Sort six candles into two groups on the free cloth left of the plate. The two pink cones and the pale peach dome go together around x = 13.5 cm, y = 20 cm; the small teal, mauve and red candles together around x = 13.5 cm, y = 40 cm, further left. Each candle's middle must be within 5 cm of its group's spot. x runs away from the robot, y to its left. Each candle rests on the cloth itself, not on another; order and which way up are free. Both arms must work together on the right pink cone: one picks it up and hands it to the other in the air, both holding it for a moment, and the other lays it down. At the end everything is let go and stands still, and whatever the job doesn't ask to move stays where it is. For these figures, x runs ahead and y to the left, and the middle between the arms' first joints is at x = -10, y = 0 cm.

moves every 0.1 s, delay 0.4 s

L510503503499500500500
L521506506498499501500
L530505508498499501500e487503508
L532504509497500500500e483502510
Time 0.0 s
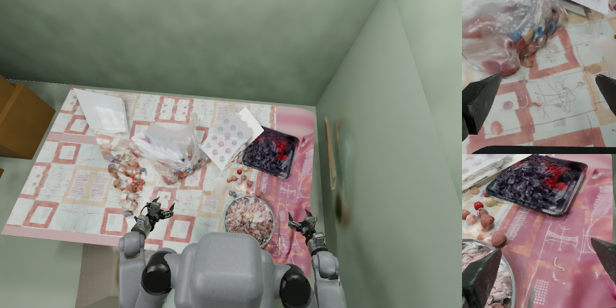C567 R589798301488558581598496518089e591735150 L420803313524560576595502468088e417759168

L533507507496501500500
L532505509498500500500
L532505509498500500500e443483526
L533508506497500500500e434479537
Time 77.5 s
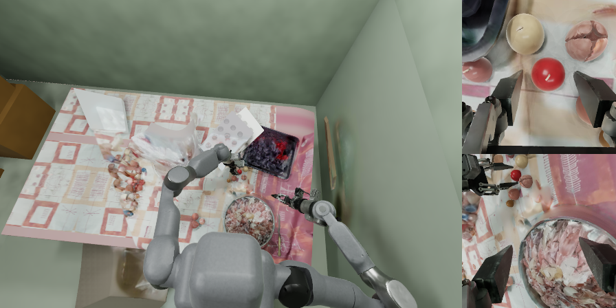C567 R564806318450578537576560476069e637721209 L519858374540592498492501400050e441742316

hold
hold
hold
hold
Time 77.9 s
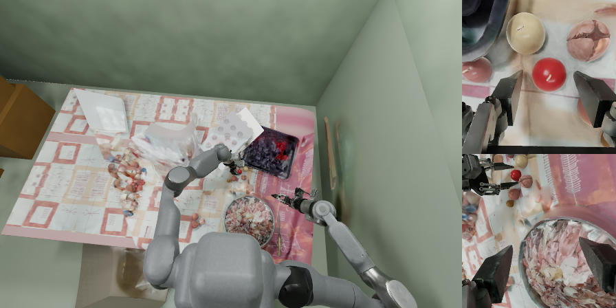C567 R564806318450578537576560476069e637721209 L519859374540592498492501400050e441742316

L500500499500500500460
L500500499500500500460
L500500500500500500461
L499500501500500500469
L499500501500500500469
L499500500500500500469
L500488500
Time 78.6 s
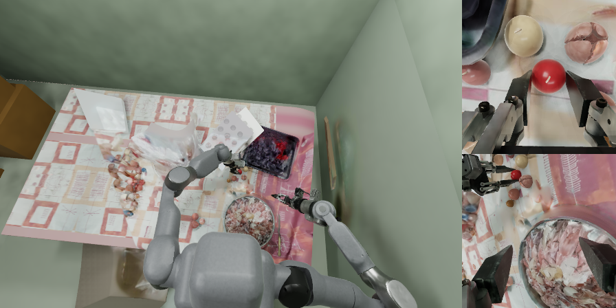C567 R564806318450578537576560476069e637721209 L520859373540592497492501400033e441742316

L500476500
L491462496500498499490
L481456489500496499490
L471458480501497499490e439479493
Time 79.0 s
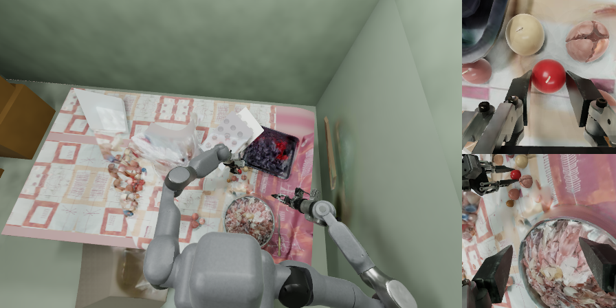C567 R564806318450578537576560476069e637721209 L519858373540592497492500400033e440741316

L469461473501498499490e439482487
L471467472500498499490
L474469476500498498490
L479475480
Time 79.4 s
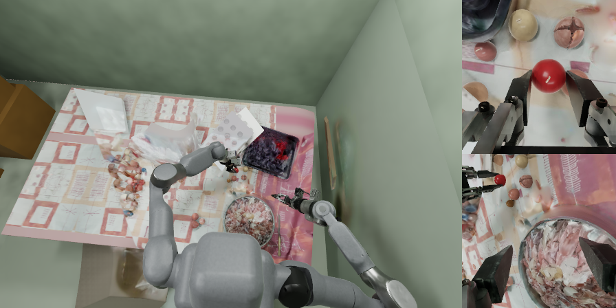C567 R564806318450578537576560476069e637721209 L512845371539592499496501400033e426734316

L479481483500499499490
L481486484500498500490
L478488485
L478491484500498499490e477486486
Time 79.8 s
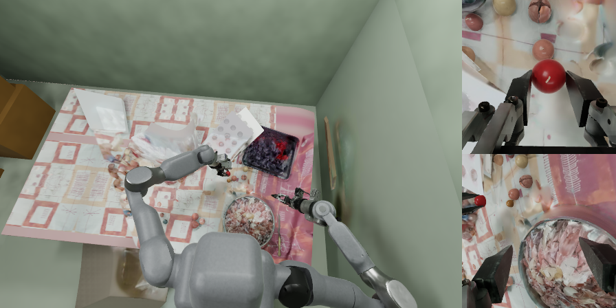C567 R564806318450578537576560476069e637721209 L499833361540592501500501400033e405727310

L477494485e477486485
L475497484500498500490
L476499484
L476502484501498500490
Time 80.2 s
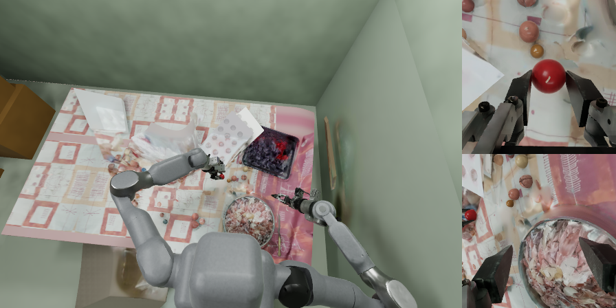C567 R564806318450578537576560476069e637721209 L490828354540591502503500400033e394723304

L477503484
L477505482500498500490
L476507482
L476507483499498500490e485494483
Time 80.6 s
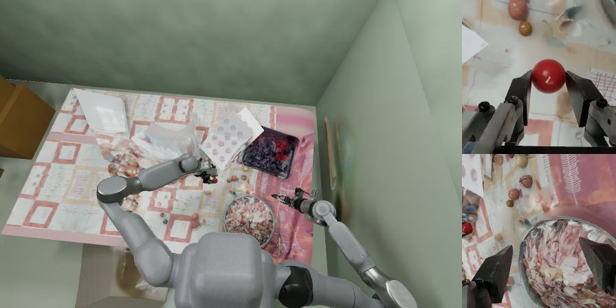C567 R564806318450578537576560476069e637721209 L479828348540591503506501400033e385720296

L476507483e485494482
L476505485500498500490
L476505485501497500490
L477507483
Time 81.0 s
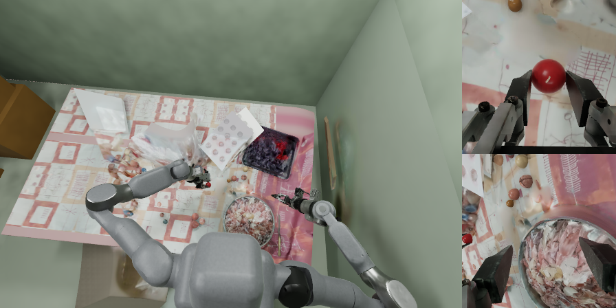C567 R564806318450578537576560476069e637721209 L470831341540591504508501400033e378719288

L477507482499498500490
L477507483
L476507484500498500490
L476507482
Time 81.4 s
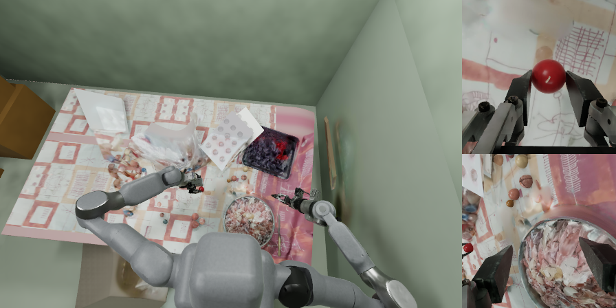C567 R564806318450578537576560476069e637721209 L459833335540592506512501401033e372717280

L476507483500498500490
L477506483500497500490
L477506483
L477507483500498500490
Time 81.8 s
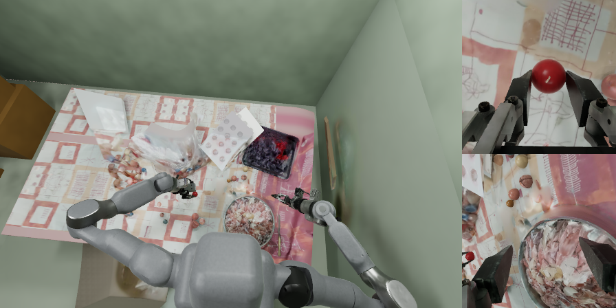C567 R564806318450578537576560476069e637721209 L450836328540592507514501401033e367716271

L476507484499497500490
L476507484
L476507484500498500490
L475508484500497500490
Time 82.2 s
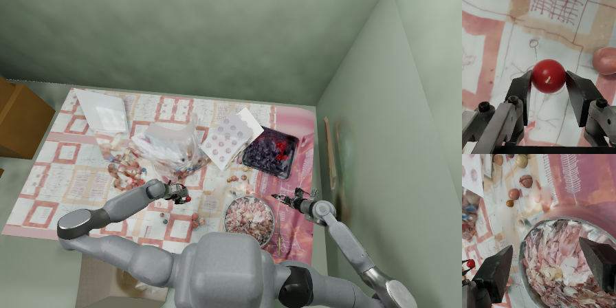C567 R564806318450578537576560476069e637721209 L440839322539592508517501401033e363715262

L474508484
L474507485500497500490
L474507484500497500490
L474507484500497500490
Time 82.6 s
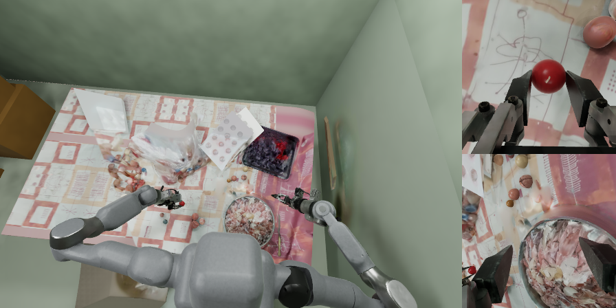C567 R564806318450578537576560476069e637721209 L430842315539592509519501402033e361714253

L474508485
L475510486500497501490
L477511487500497501490
L485508491
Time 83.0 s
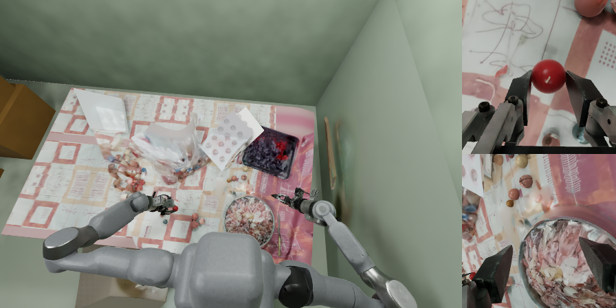C567 R564806318450578537576560476069e637721209 L421845308540591510522501402033e360712245

L492510496
L497513500
L498513499499499500490
L498511499
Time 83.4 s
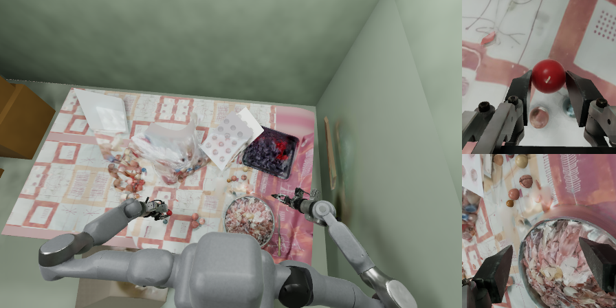C567 R564806318450578537576560476069e637721209 L412848303539591511525501403033e359711241

L499508500
L499507500
L500506500
L500506500
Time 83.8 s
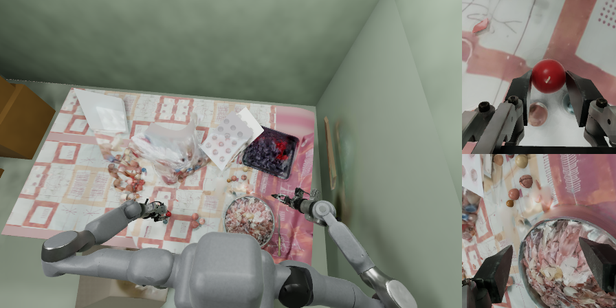C567 R564806318450578537576560476069e637721209 L411853302539592511525501403033e359712243

L500506500
L499506501
L499504500e500504498
L500501500500499500519e499503496
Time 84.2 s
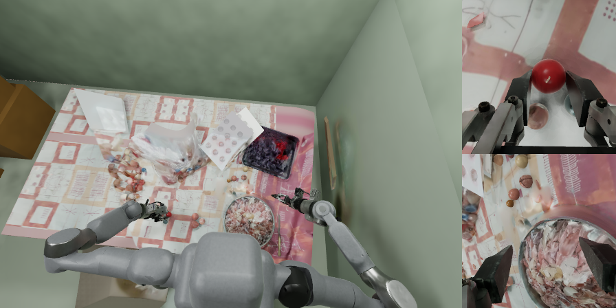C567 R564806318450578537576560476069e637721209 L410856302539592511526501403033e360713246

L499500500500499500519
L499499501500499500516
L499499501501499500506
hold
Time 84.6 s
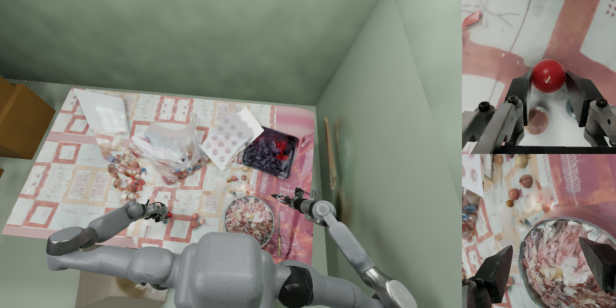C567 R564806318450578537576560476069e637721209 L411858302539592511526500403033e360714247

hold
hold
hold
hold
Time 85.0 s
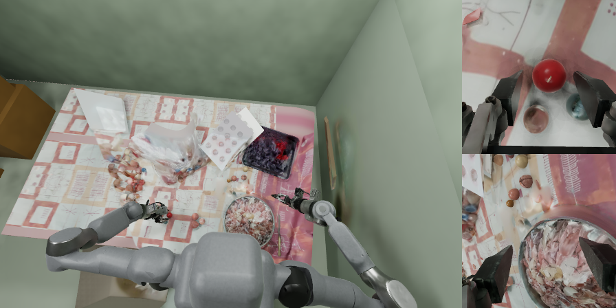C567 R564806318450578537576560476069e637721209 L410858302538592511526501404050e360714246

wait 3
L496488499
L491476498
L488461501
L491451502
L496456504
L501465505
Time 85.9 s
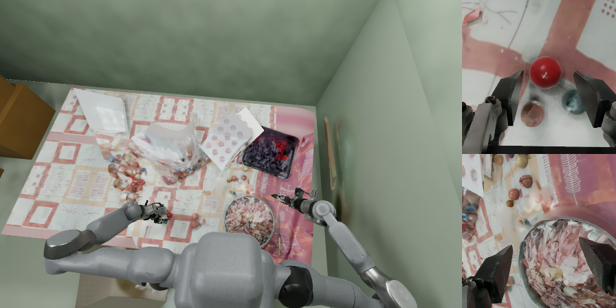C567 R564806318450578537576560476069e637721209 L409855301539592511527501404050e359712243

L502481503
L501493503
hold
hold
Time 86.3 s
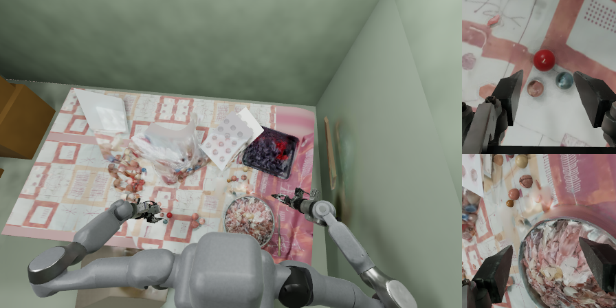C567 R564806318450578537576560476069e637721209 L405838300538592511527500404050e359707229

hold
hold
hold
hold
